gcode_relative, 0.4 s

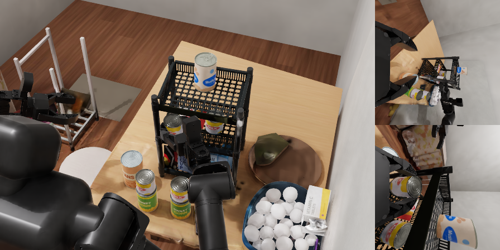R 525 -177 289, 69 70 -18, 71 -70 -1, 65. L 459 141 305, 56 -75 -35, -80 -60 0, 76. Camera -389 -563 1337, 64 23 -73, 34 -94 0

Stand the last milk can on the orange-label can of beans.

T1 G91 G1 X-62.2 Y22.9 Z42.6 A-0.4 B0.2 C-6.7 S47.6
T2 G91 G1 X0.0 Y0.0 Z0.0 A0.0 B0.0 C0.0 S76.4
